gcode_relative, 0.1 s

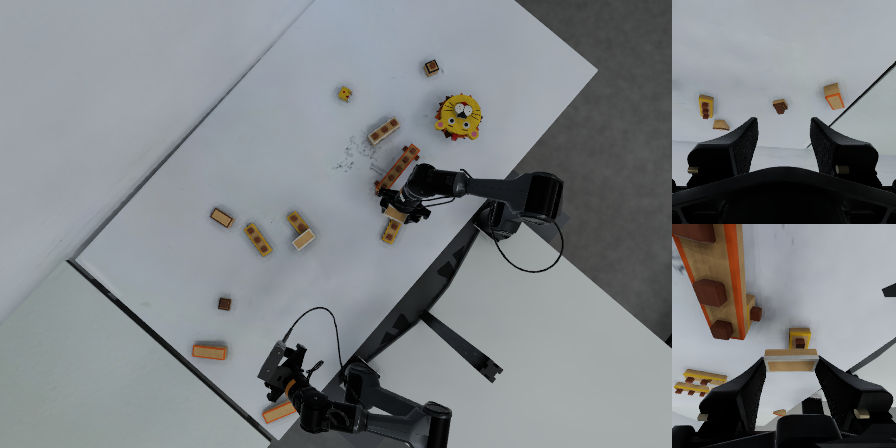R 218 -115 58, -8 37 -92, -96 -27 -2, 63. L 213 366 168, 56 10 -82, -18 98 -1, 54. Camera 284 52 1340, 3 -3 -100, -75 -66 0

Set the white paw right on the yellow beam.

T1 G91 G1 X-0.3 Y0.2 Z-1.1 A0.1 B-0.2 C0.1 S22.3
T2 G91 G1 X0.0 Y0.0 Z0.0 A0.0 B0.0 C0.0 S54.5
